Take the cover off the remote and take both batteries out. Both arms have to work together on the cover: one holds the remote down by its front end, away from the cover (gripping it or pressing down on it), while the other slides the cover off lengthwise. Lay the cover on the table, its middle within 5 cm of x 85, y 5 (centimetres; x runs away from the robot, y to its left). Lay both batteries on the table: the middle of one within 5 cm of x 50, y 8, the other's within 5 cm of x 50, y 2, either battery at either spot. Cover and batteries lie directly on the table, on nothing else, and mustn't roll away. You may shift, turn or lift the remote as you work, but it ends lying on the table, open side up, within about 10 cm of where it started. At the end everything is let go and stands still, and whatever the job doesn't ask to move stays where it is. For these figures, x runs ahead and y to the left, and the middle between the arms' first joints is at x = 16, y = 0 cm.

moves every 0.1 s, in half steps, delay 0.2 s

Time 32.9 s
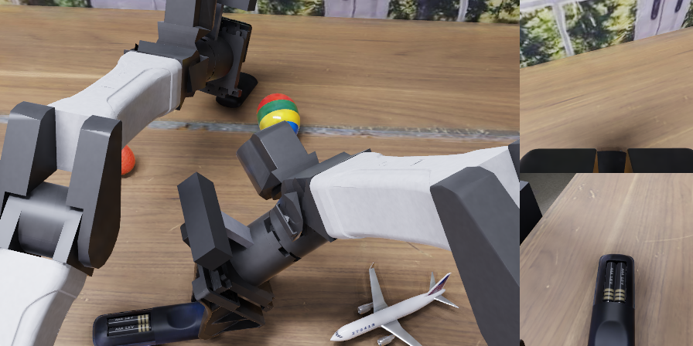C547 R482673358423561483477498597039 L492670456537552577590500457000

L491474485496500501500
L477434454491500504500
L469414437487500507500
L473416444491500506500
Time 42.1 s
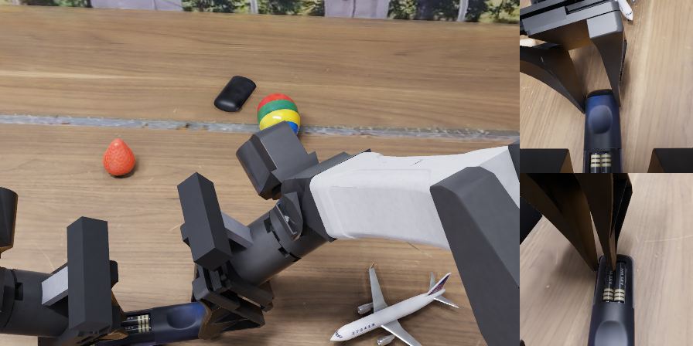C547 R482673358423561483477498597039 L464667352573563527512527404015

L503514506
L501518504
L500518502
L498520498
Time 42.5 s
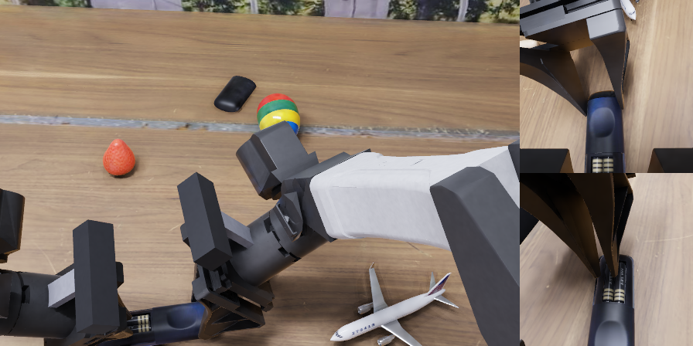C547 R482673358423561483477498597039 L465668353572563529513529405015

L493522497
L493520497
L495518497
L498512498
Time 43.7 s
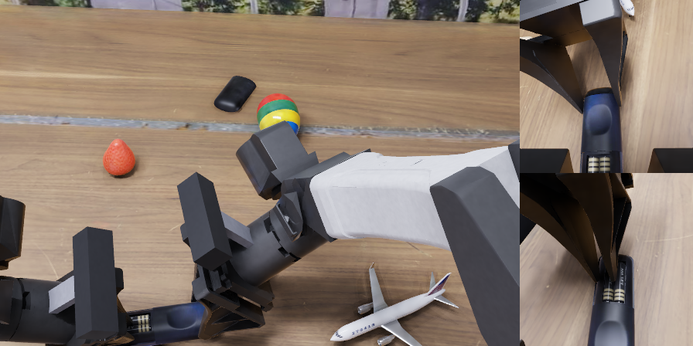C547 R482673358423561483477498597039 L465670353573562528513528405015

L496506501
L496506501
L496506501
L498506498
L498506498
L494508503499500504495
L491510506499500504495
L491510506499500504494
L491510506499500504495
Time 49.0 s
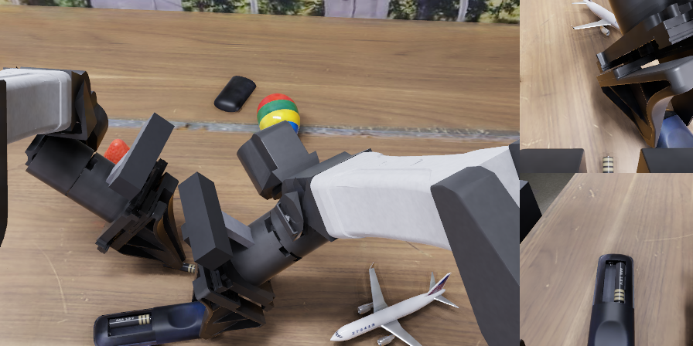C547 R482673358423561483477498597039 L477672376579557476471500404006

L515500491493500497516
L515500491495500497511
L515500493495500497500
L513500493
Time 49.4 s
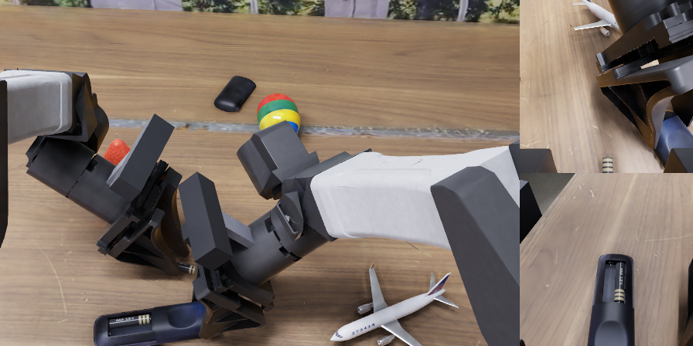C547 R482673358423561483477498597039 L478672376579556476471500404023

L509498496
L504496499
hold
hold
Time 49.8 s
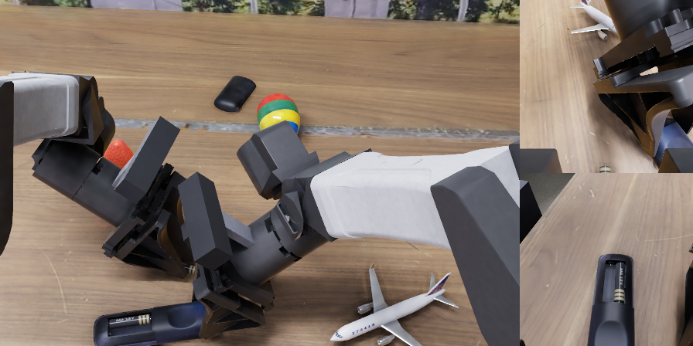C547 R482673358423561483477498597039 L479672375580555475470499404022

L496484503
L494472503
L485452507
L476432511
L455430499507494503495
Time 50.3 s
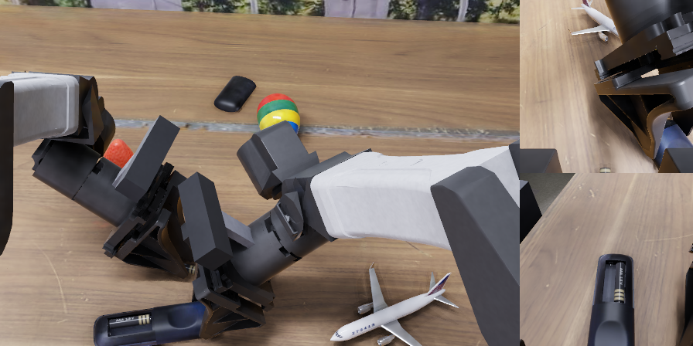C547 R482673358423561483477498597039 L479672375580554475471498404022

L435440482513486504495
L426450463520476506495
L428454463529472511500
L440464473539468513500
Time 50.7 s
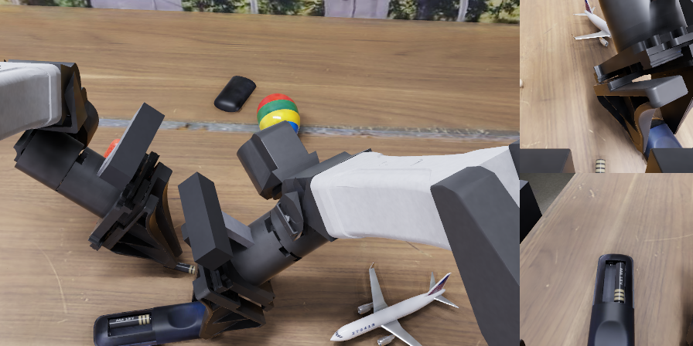C547 R482673358423561483477498597039 L475667373581554478475497403015

L446478482542466516500
L454492484542466516500
L458496494538466517500
L464496505536470516500
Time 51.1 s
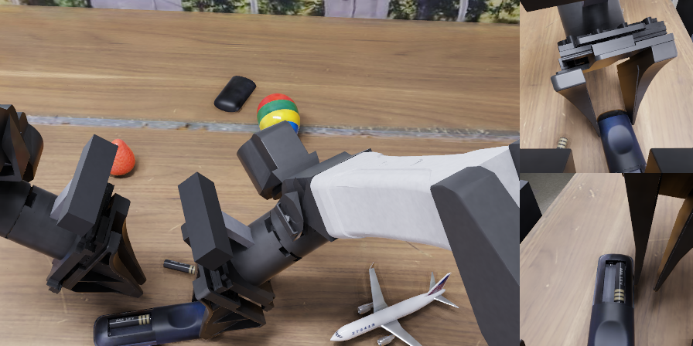C547 R482673358423561483477498597039 L468664361582558495490505401013

L470494512531474514500
L472492516527478513500
L474492515523482512500
L478492512521484512500
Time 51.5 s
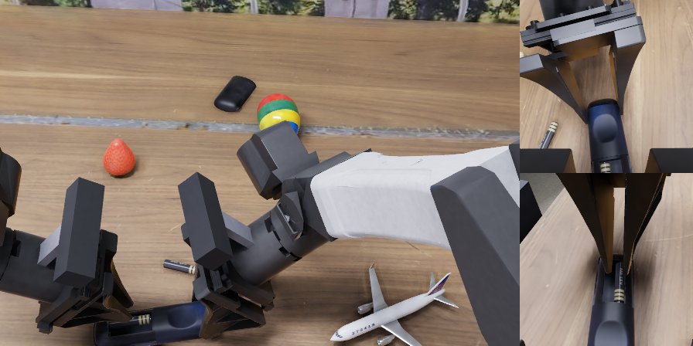C547 R482673358423561483477498597039 L465665355579560511502516401013

L479492508518486511500
L480494504516486511500
L480494504516486509500
L481492506514488510500
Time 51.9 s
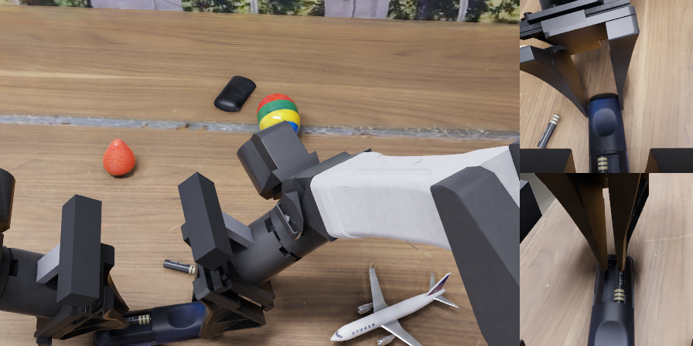C547 R482673358423561483477498597039 L464666354577561519508521402013

L480490512512490510500
L483486516512494508500
L483488516512494508500
L484488513510496508500
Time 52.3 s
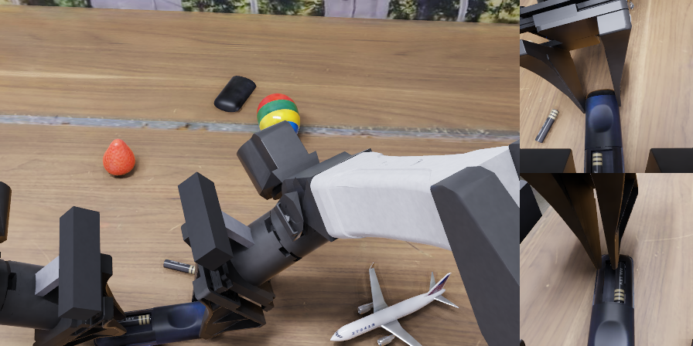C547 R482673358423561483477498597039 L464667353575562523511523403013

L484488513510496508500
L487490509509496506500
L491492508507498505500
L495496505
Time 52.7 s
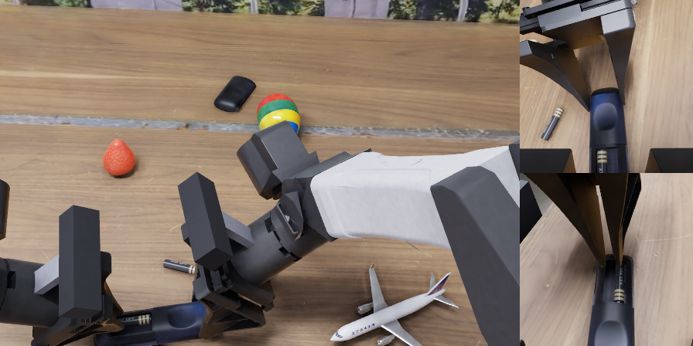C547 R482673358423561483477498597039 L463666354574562525511525404013

L496502501
hold
hold
hold
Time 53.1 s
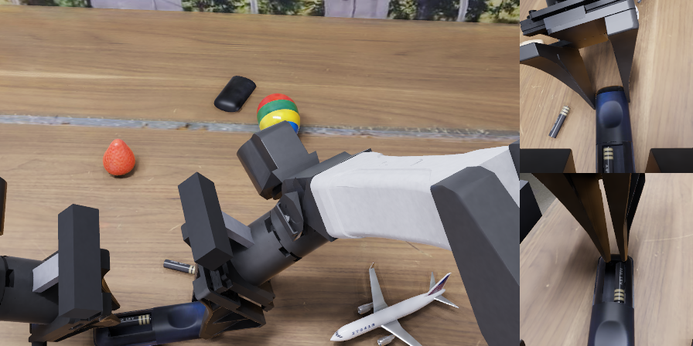C547 R482673358423561483477498597039 L462665355573563527511528405013

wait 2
L508504500
L515508501498498500500
L521512502
L523516502
L523520502
L517522503
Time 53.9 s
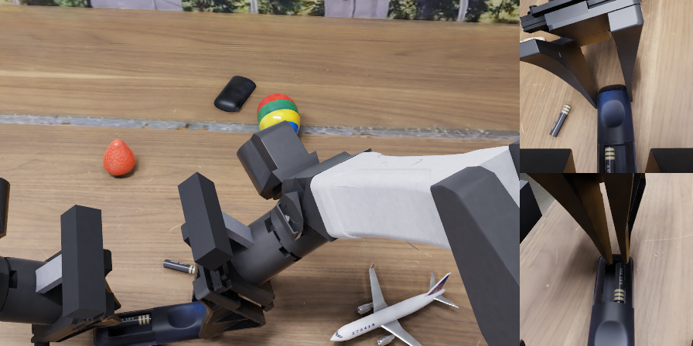C547 R482673358423561483477498597039 L463666355572563528512528405013

L513520502
L510520500
L508522500
L507524497
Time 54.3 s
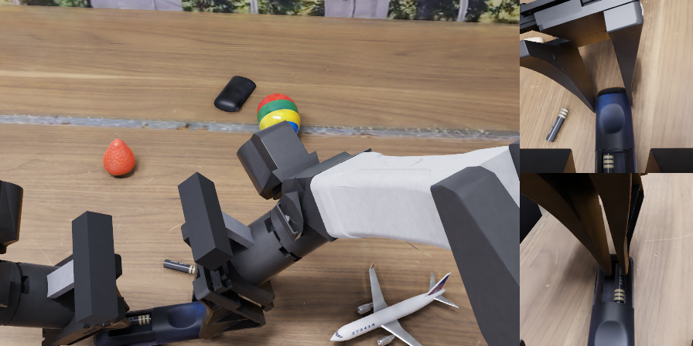C547 R482673358423561483477498597039 L464668356572563530513529405013

L505524495
L501524494
L499522494
L499518494
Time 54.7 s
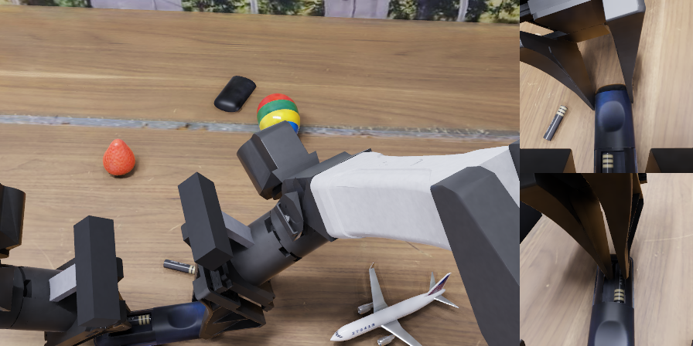C547 R482673358423561483477498597039 L464670356572563530513529405013

L503512495
L503512495
L503512495
L503512495
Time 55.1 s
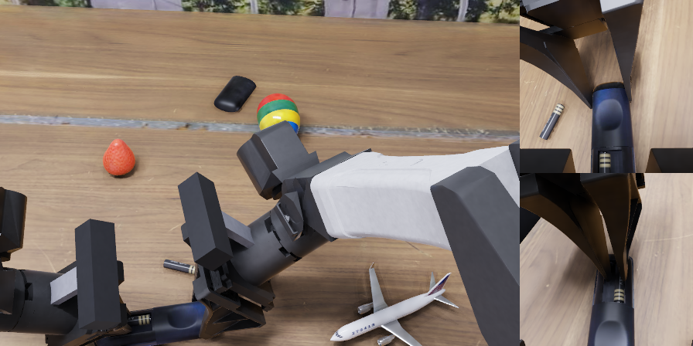C547 R482673358423561483477498597039 L464671356572563529513529405013

L503508495
L503508495
L503508495
L503508495
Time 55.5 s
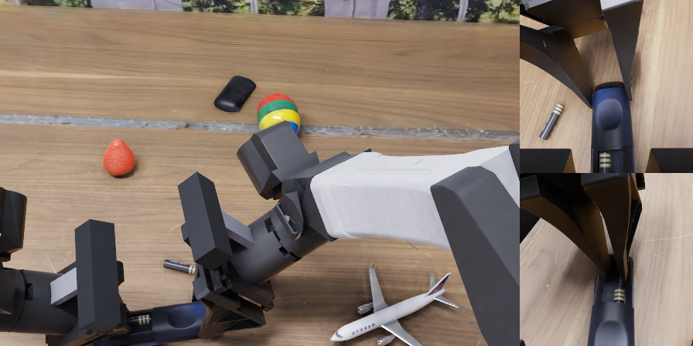C547 R482673358423561483477498597039 L464671356572563529513529405013

L501508496
L499508496
L499508496
L499508496
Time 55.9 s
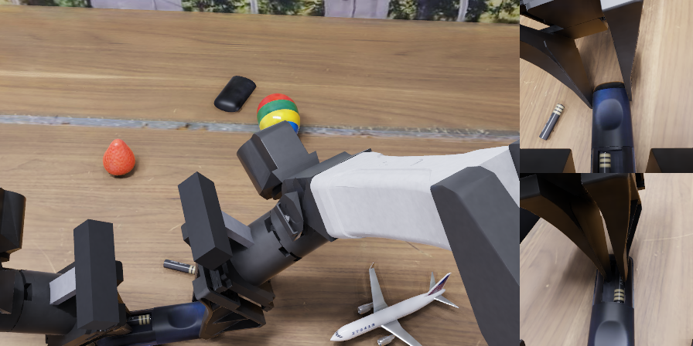C547 R482673358423562483478498597039 L464671356572563529513529405013

L499508496
L499508496
L496508499498500500495
L492508502498500500495
L494508501498502500494
L497510496494500501495
L497510496494500503495
L495510497495498505495
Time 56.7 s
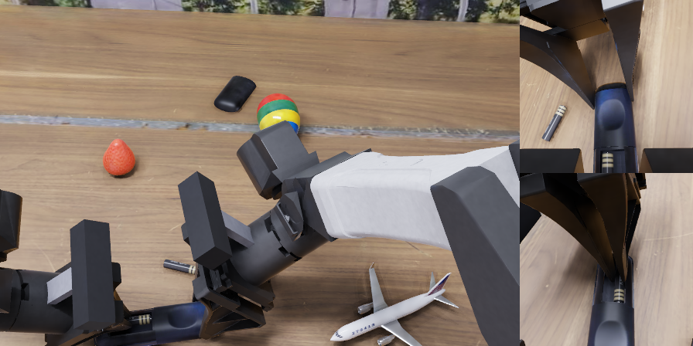C547 R482673358423562483478499598039 L464671357574561529513530405008

L493510497495498505506
L493510497495498505500
L493510497493498505500
L493510497495498505500
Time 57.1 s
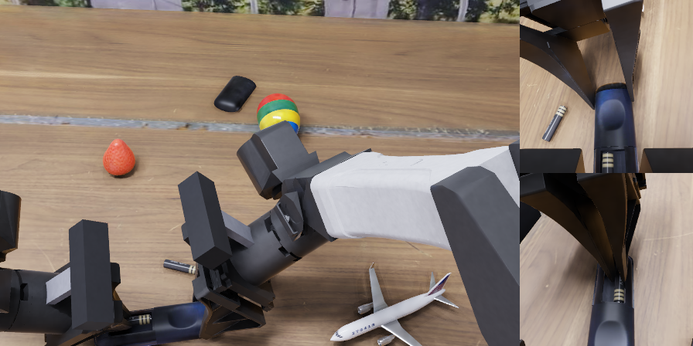C547 R482673358423562484478499598039 L464671357574560529513530405008

L493510497495498505500
L493510497493498505500
L493510497493498505500
L493510497493498505500
L493510497493498505500
L493510497495498505500
L493510497495498505500
L493510497493498505500
L493510497493498505500
L493510497495498505500
L498500500493498505500
L503492506493498505500
L506484509493498505500
L507478513495498507500
L505464513497498505500
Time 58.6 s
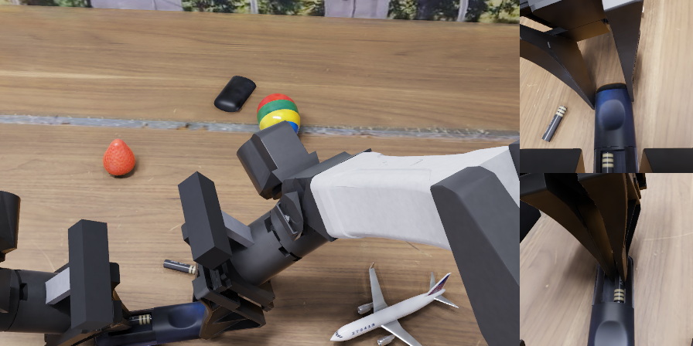C547 R482673358423562484478499598039 L464671357574561529513529405008

L503452516
L497432517
L492416520
R500500500498502500525 L495422527504502499500
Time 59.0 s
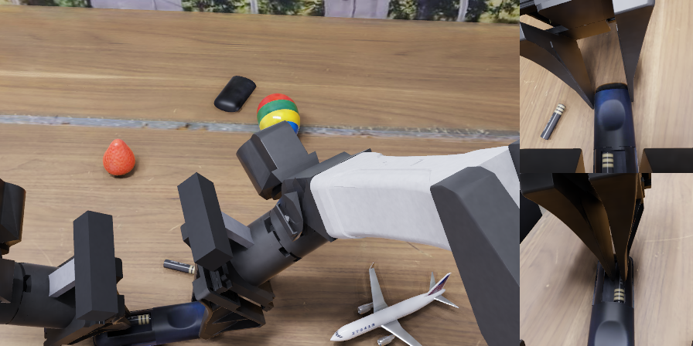C547 R482673358423561483477497597039 L464670356572564527513525404008

R502500500498502498525 L501438526502504500500
R502500500496504499524 L508460519494506499500
R501498496492504500505 L514474518485506499500
R506488491487504498500 L520480521483508497500
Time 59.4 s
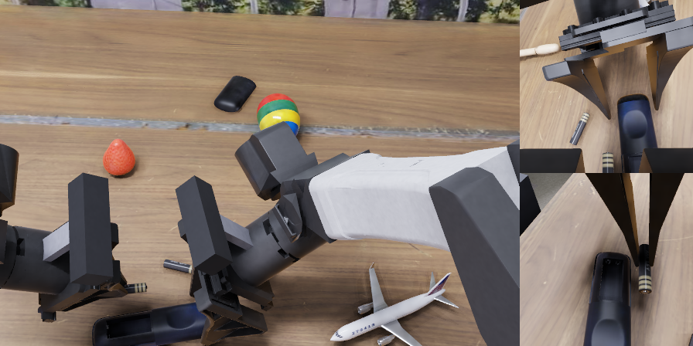C547 R482674359423562485475493597060 L464662362572563528512528405008

R510476490485504497500 L527478523483508497500
R521454492483504495500 L539480521485510497500
R530432498483504495500 L549480519483512497500
R545412514490512500500 L552484514481510498500
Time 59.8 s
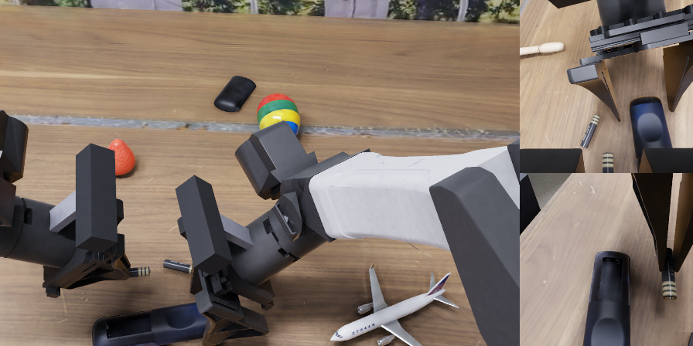C547 R483674358424563483475496597062 L465661367573565522510522403008

R558400527499518504500 L553488510479508496500
R561396533504520509500 L548488505479506496500
R565388532510522510500 L551490500477506496500
R567392522512520510500 L557492499477506496500
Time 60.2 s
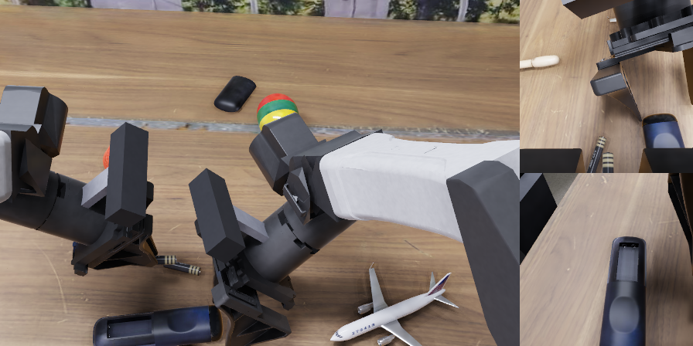C547 R490671355428567479478508597062 L472662371574566514503516401008

R563404512510520510500 L557490497477506496500
R570414505508520509500 L560492495477506496500
R574420502508522509500 L562494492477504496500
R570422503510520508500 L560492493479504496500
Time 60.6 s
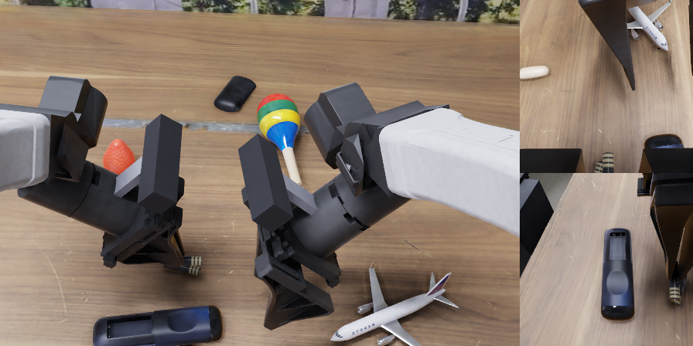C547 R501662357427567486486506599062 L479664372574567505499508400008

R571422500512520508500 L561494490483502497500
R573424498512520508500 L562492494489500496500
R570428495511520506500 L558492497493498495500
R547438501512516508500 L563492508
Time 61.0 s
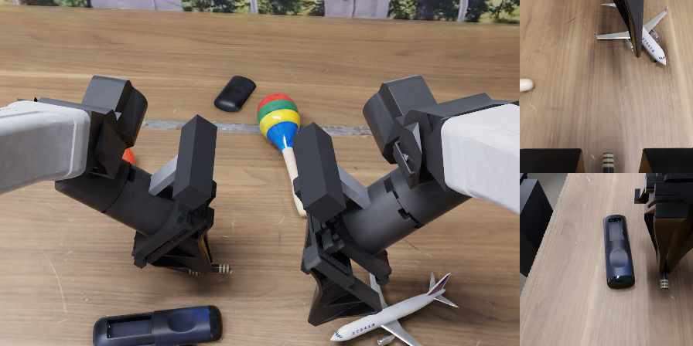C547 R513656355427567492495507600062 L486667371574567497496500400008

R522448506512510508500 L561498513
R504456509510506508500 L556510514
R500458512510506508500 L547520513
R499458515512506508500 L531522512
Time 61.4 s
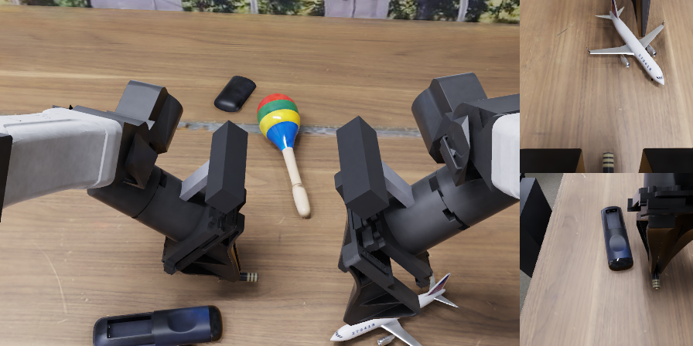C547 R520653353427568496501507600062 L495668369575566495495498400008

R499458518512506510500 L520520508
R499460516512506508500 L513514504
R497468515510504508500 L511510504
R494478513505504507500 L511504502
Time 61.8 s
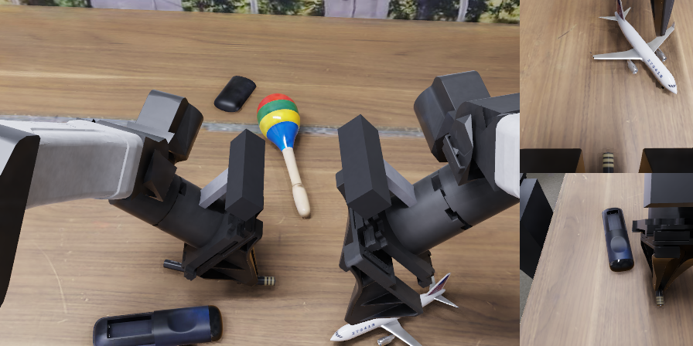C547 R520652353427568497501505600062 L498672371576565496496498400008

R494486511503502506500 L510502500
R494490513503502506500 L509500496498498502515
R496490513 L509502496498498502515
R496492511 L509502494496498503510
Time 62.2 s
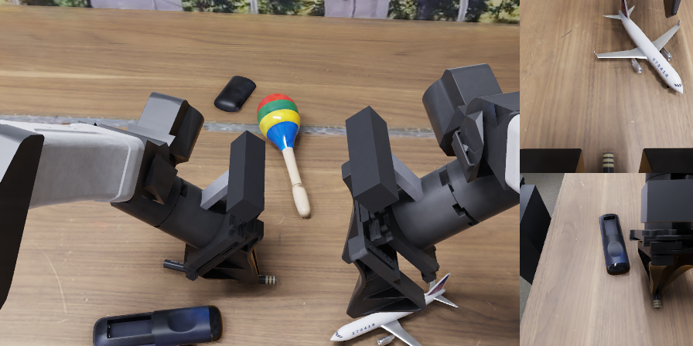C547 R520649353425566499502504600062 L499673371576565497496500400010

R497496507 L507500497
hold
hold
hold
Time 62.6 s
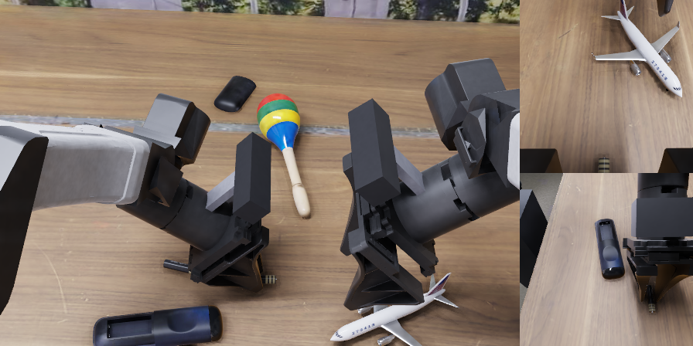C547 R520648354424565501503502600062 L500673371575566497497499400022

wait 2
L500482502
L500466502
L496442503
L490418502
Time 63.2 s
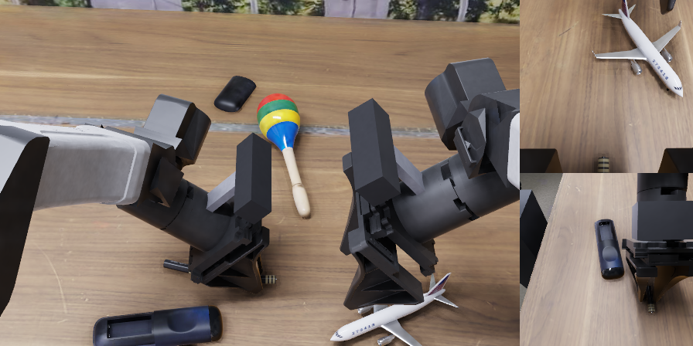C547 R520648354424565501503502600062 L500674371575566497497498400022

L470404502
L447396500504498497500
L436398496
L422408495504498497500
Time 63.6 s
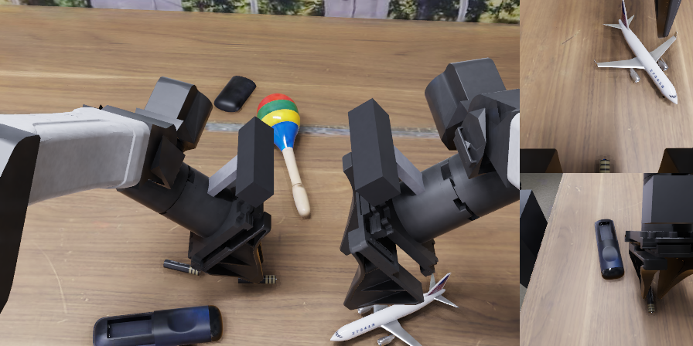C547 R520648354424565501503502600062 L499668371574567495497496400022

L419418491503500495500
L422426485
L417432483503502493500
L419434483505504493500
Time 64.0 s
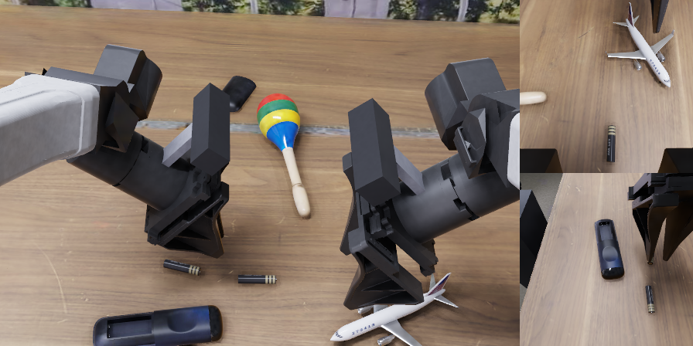C547 R520648354424565501503502600062 L487659373574568499502496400022

L426436484507504493500
L450440483507504493500
L460444483509506492500
L467446486509506492500
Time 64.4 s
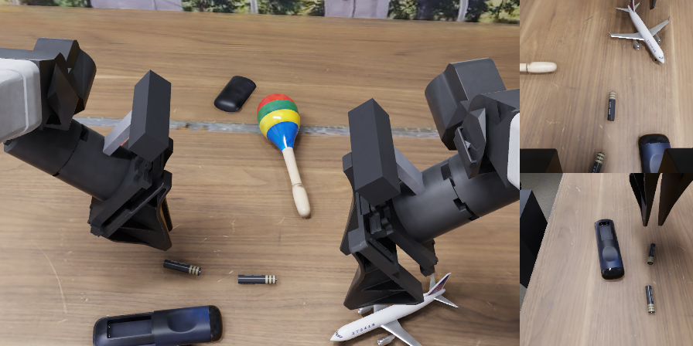C547 R520648354424565501503502600062 L474656373573568500505494400022

L466446490511504492500
L466448494511502492500
L472452493509502492500
L480452494509504492500
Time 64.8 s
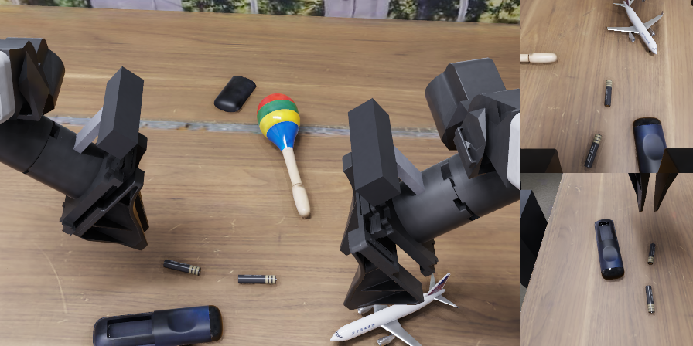C547 R520648354424565501503502600062 L468654372574568499504494400022

L483454495509504492500
L483456495509502492500
L480460494507500493500
L485464495507500493500
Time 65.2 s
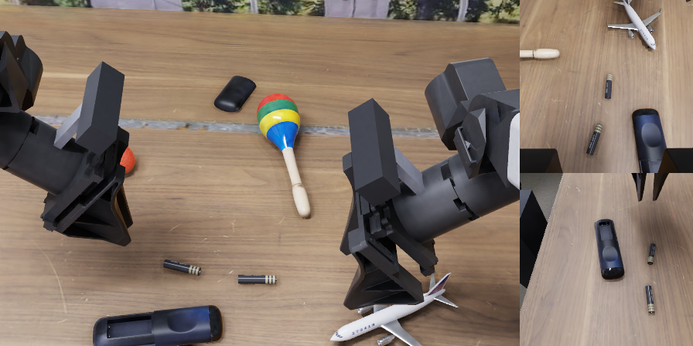C547 R520648354424565501503502600062 L464652372574568499504495400022

L491464496507502495500
L497464496507502495500
L500464498507502495500
L498466498507502495500
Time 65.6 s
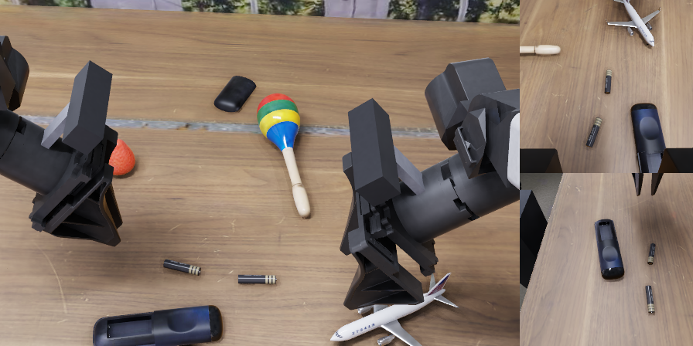C547 R520648354424565501503502600062 L462652372574567500504495400022

L498466498507502495500
L500470498507500495500
L499478496505500495500
L502482498
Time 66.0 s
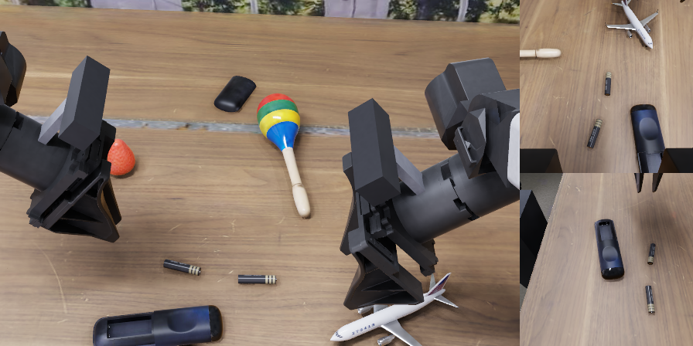C547 R520648354424565501503502600062 L462650372574567500503496400022

L502490498
hold
hold
hold
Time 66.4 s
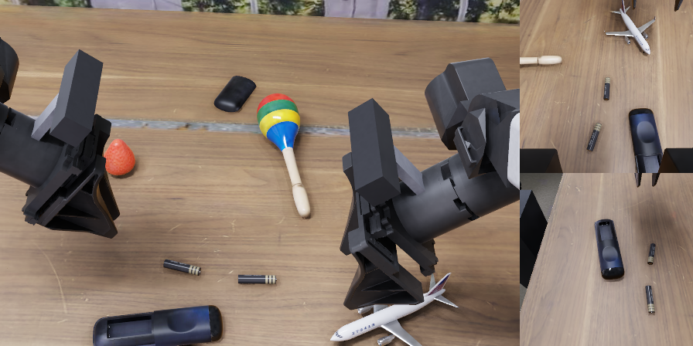C547 R520648354424565501503502600062 L462648371576565500503498400022

hold
hold
hold
hold
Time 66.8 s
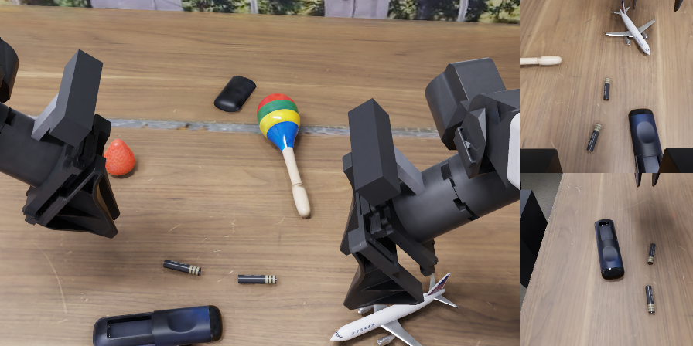C547 R520648354424565501503502600062 L462648371576565500503498400022

hold
hold
hold
hold
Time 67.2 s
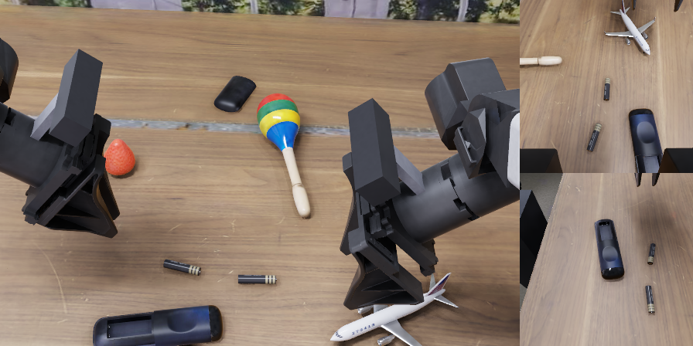C547 R520648354424565501503502600062 L462648371576565501503498400022

hold
hold
hold
hold
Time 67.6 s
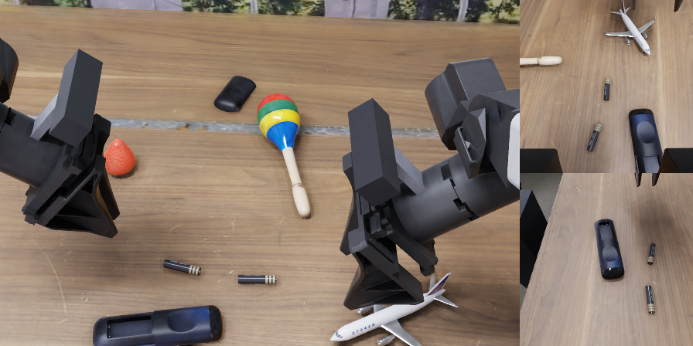C547 R520648354424565501503502600062 L462648371576565501503498400022

done
